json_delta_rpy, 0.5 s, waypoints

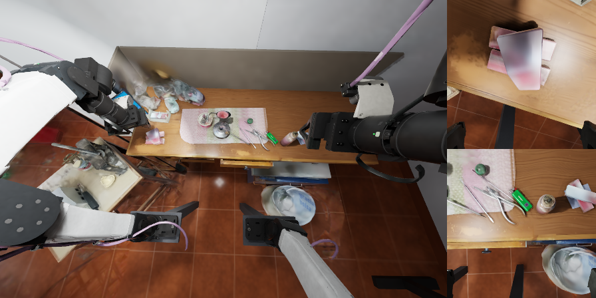R 271 -276 311, 46 0 -89, -3 -100 -1, 90. L 353 296 142, 7 2 -100, 36 -93 0, 77. Camera 136 -45 579, 31 1 -95, 3 -100 0

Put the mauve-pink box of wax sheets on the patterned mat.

{"left": {"position": {"x": 16.8, "y": 2.5, "z": -34.1}, "rotation": {"roll": -1.1, "pitch": 4.8, "yaw": 5.1}, "grip": 0.85}}
